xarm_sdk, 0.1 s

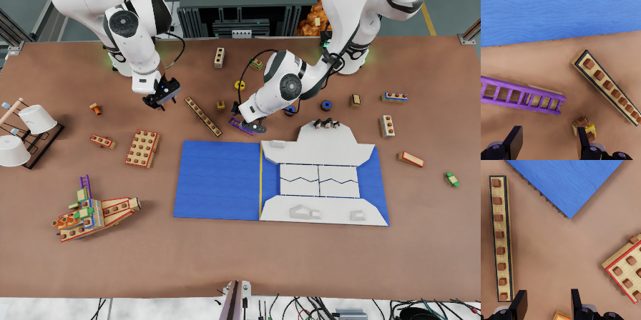R 329 -263 172, 0 0 -100, 66 -76 0, 48. L 340 17 102, -25 -40 -88, -9 -89 44, 58. Camera 826 30 936, -33 -2 -94, 0 100 -2
right.set_servo_cartesian([329.3, -263.5, 172.3, 180.0, 0.0, 40.9])
right.set_gripper_position(453)
left.set_servo_cartesian([339.6, 17.4, 102.3, 153.5, 11.0, -11.2])
left.set_gripper_position(548)

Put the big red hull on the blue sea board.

right.set_servo_cartesian([329.6, -263.6, 172.3, 179.9, 0.0, 40.9])
right.set_gripper_position(457)
left.set_servo_cartesian([341.1, 15.7, 98.3, 158.8, 21.8, 10.3])
left.set_gripper_position(553)
